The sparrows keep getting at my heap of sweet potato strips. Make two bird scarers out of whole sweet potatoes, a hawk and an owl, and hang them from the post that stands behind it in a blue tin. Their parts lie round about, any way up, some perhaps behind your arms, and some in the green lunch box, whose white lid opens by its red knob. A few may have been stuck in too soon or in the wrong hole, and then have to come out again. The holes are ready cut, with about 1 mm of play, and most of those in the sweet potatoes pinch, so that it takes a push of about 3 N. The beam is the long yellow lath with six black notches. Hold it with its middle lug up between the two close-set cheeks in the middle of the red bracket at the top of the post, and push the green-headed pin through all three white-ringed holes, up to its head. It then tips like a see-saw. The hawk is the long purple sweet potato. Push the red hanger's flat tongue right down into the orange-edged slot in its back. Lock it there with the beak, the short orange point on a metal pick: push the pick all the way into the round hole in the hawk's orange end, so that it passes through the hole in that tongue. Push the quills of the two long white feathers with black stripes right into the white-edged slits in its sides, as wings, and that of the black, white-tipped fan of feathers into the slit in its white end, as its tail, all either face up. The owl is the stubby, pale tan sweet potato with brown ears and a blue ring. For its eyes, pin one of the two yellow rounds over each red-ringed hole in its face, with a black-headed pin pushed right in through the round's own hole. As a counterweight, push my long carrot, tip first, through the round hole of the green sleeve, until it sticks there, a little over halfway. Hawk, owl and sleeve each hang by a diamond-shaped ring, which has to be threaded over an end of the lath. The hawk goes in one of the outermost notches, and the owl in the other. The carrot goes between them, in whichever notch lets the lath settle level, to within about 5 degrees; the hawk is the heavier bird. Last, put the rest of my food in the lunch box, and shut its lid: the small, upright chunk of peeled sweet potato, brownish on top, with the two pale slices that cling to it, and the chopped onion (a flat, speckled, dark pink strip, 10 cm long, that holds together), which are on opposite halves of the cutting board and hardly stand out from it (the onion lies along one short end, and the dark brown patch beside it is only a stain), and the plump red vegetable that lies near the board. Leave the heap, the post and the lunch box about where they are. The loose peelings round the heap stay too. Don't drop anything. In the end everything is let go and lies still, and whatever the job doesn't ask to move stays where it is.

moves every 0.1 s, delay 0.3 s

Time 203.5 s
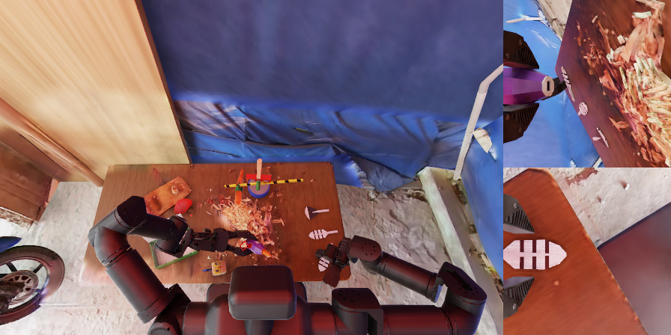C564 R584810291500600500413500549056e640694247 L504777302590544495525459588044e404676295

R499504500
R500503500
R500503500
R500503500
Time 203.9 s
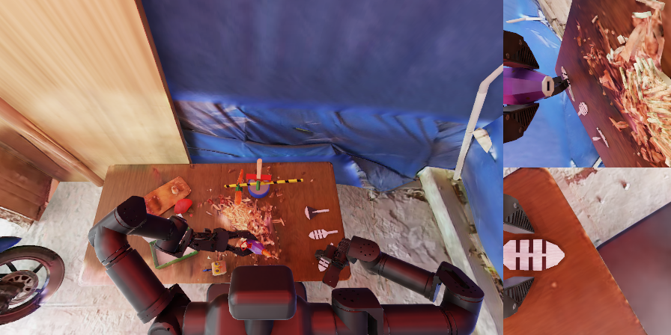C564 R584812291500600500413500549056e640695247 L504777302590544495525459588044e404676295

R500503500
R500503500
R500503500
R499503500
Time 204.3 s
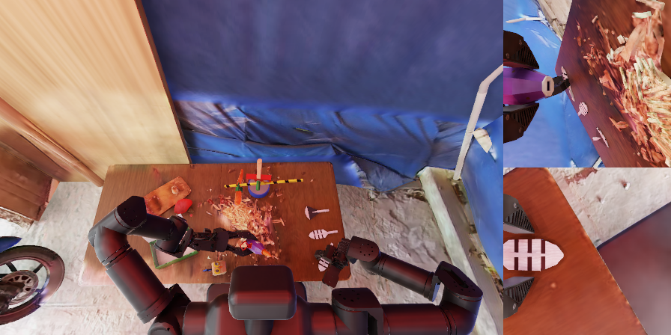C564 R584813291500600500413500549056e640696248 L504777302590544495525459588044e404676295

R500503500
R500503500
R500503500
R499503500
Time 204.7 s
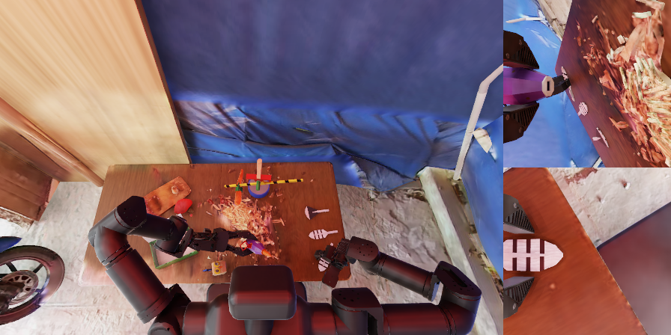C564 R584814291500600500413500549056e640696248 L504777302590544495525459588044e404676295

R500500500
hold
R500499500
hold
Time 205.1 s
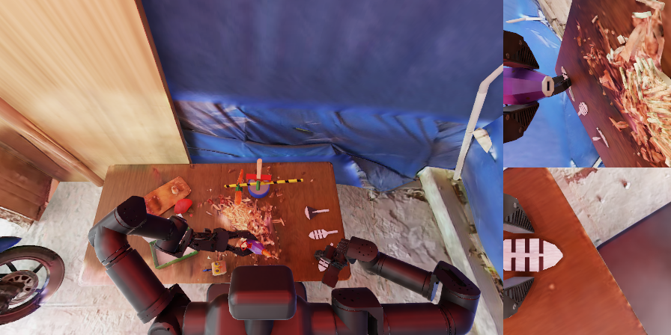C564 R584815291500600500413500549057e639697248 L504777302590544495525459588044e404676295

R500498500500500500460
R500496500500500500460
R500495500500500500460
R500497500500500500460
R500497501500500500460
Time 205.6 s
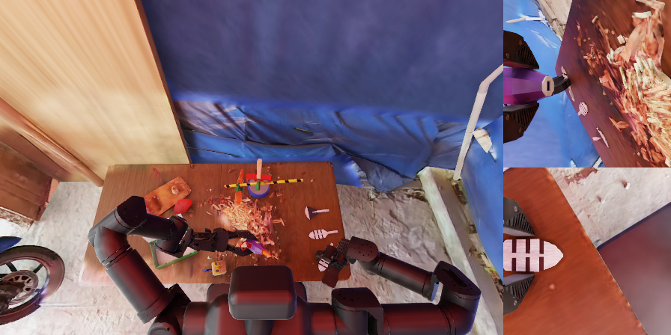C564 R584814291500600500413500549045e640696248 L504777302590544495525459588044e404676295

R500498502500500500460
R500498502
R500499502
R500499502
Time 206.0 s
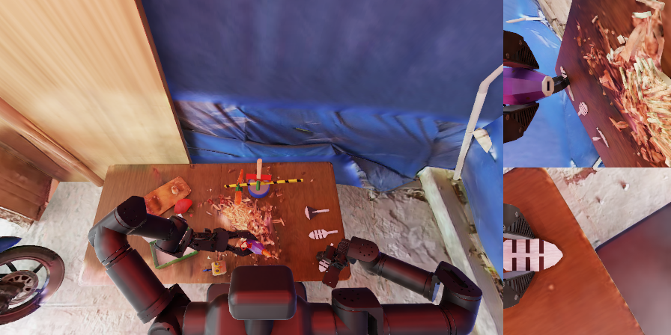C564 R584813290500600499413500549040e640696248 L504777302590544495525459588044e404676295

R500499502
R500499502
R500499502
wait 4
L497498502496498497490
L494496503492495495490
L491496505491494494490
L492495505491494493490
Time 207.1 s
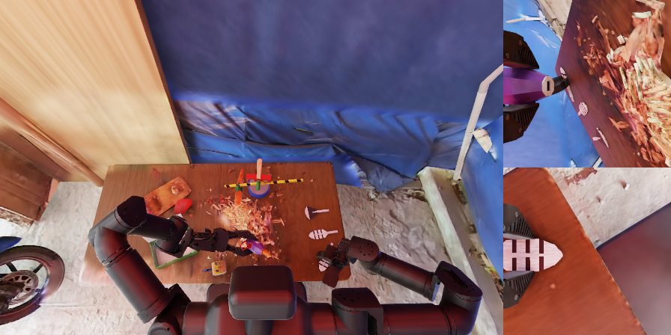C564 R584813291500600499413500549040e640696248 L504777302590543494525460588044e404676295

L492496506490494493490
L492496505490494494490
L492496505490494494490
L492495504490494493490
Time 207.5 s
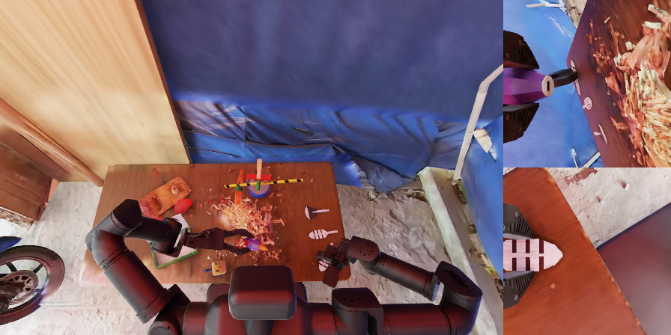C564 R584813291500600499413500549040e640696248 L501775304594535496515470594044e400680293

R498487500 L492496504490494493490
R497474500500500502490 L492496504490494494490
R487469501500500506490 L492496504491494494490
R479471502500501509490 L493496504492495494490
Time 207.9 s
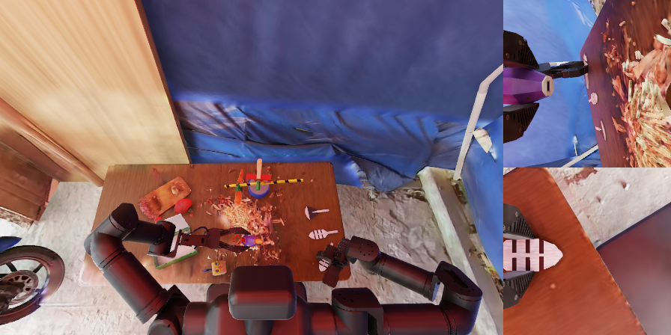C564 R584812291500600499413501549040e640695247 L498773306597526500505484599044e397685292

R479479501500501508490 L494498502494496496490
R479482501499500509490 L495498502495496496490
R473480500498500512490 L495496502494496496490
R473479502499501512490 L495497503493496496490
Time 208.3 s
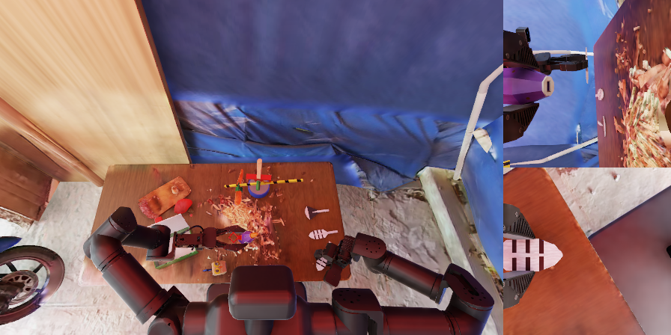C564 R578801291491600498414493550040e640690245 L496771308598519504497496600044e395688291

R473479502499501511490 L495496503493496495490
R471479500498501512490 L495496502493496495490
R470479501498501512490 L494497502494496496490
R471480501498501512490 L495496502494497495490
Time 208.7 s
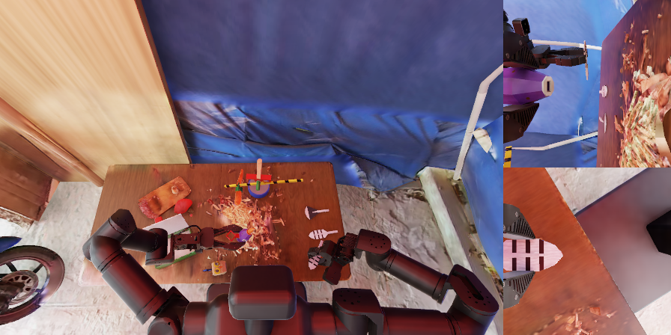C564 R567794291475597496416480551040e640688244 L494770309599515508491505599044e394690290

R470479501499500513490 L495496502493496495490
R471480501499500512490 L495497502493496495490
R471480500498501512490 L495496501493496495490
R469479500498501513490 L495496502493496495490e494503493
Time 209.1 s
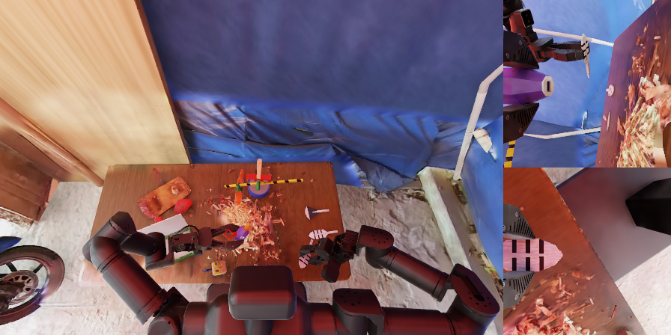C564 R554785291458591494422467553040e640689244 L492769310599510512486515598044e393691289

R471480500498500512490 L495495502494496495490
R471480500498500512490 L496495502494496496490
R470479500498501513490 L496495502493496495490
R471480500498501512490 L496495502494497495490
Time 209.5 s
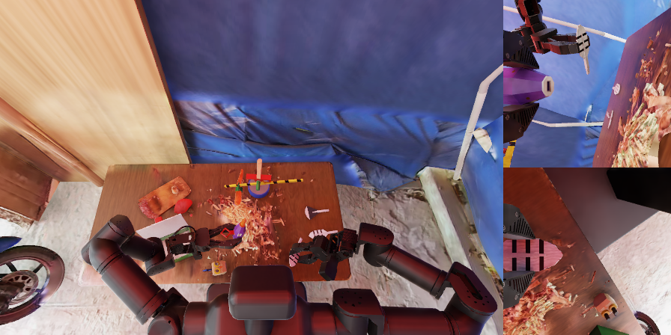C564 R542776291442581493429455554040e640690246 L489768312598505517482526595044e392693288

R471481499498501512490 L495495502494497495490
R469479498498500513490 L495495502493496495490
R470480498498500512490 L495495503494496495490
R470481498498501512490 L496494503494496495490
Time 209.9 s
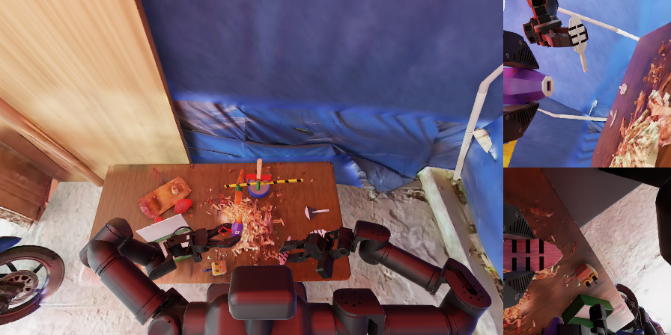C564 R530768292429570492439444556040e640694249 L488766313598502522479535591044e390694286

R470480498497501513490 L495495503494496495490
R470480496497500512490 L496495502494496496490
R470481497497500512490 L495495503494496496490
R469480497497500513490 L496494503494497495490
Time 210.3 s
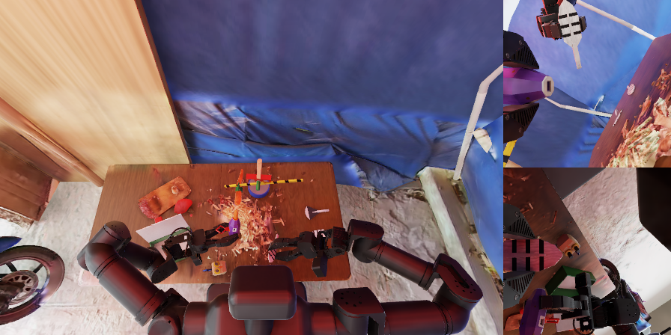C564 R518759293417556492451435558040e639698253 L485765314596498528476546586044e389694284

R471481497497500512490 L496495503494497495490
R471481497497501512490 L496494503494496495490
R470480498497501513490e490528510 L495493503494496495490
R470481497497500512490e488531509 L495494503494496495490
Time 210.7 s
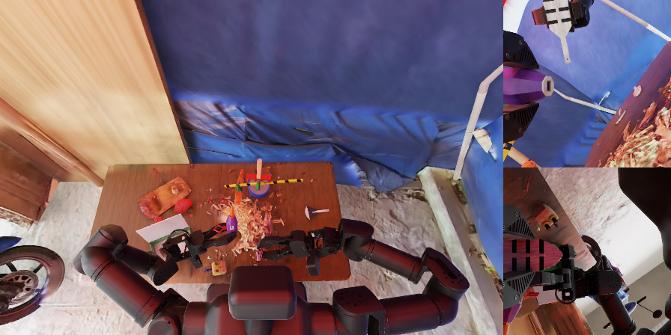C564 R506750293409540492463429560040e637705258 L483764315594496533474555580044e387694281

R470480499497501513490 L498495502497498497490
R470480499498501513490 L500497500
R472482498498500512490 L501497500
R483490498498500507490 L500498500
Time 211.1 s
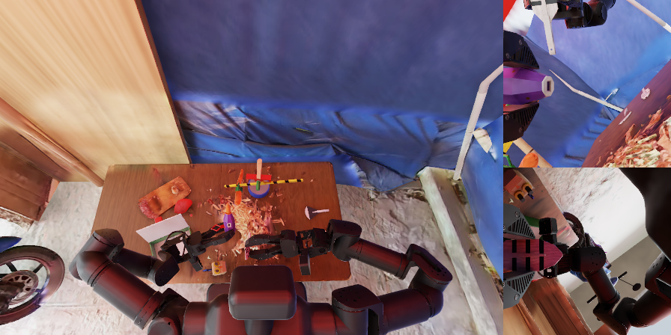C564 R494742293403523492477425562040e633715262 L481763317592494539473563573044e385694279

R486493499498500505490
R485493501499501506490
R484492500499500506490 L500498500
R488496500498500504490 L500498500
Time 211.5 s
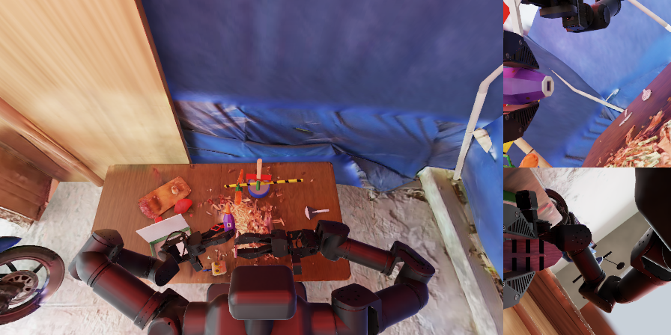C564 R485735293401509492488424564040e627724267 L481763317592494539474563573044e385694278

R491498501499500503490
R493500502499500503490
R495502503
R497505504
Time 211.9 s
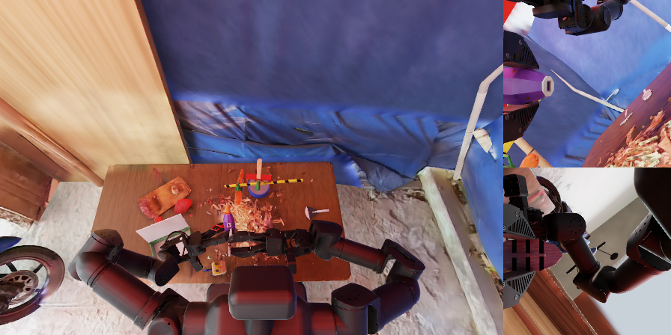C564 R480732294400502493494424564040e624729269 L481763317592493539474563573044e384694278

R499506504
R499506504
R499505503
R499503501
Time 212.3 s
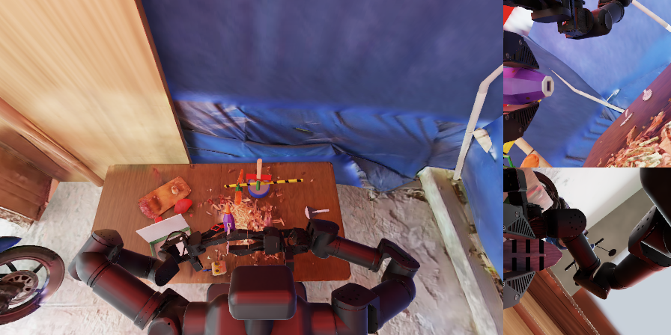C564 R479733296400499493496424565040e622731270 L481762317592493539474563573044e384694278

R499502499
R499501499
R499501499
hold
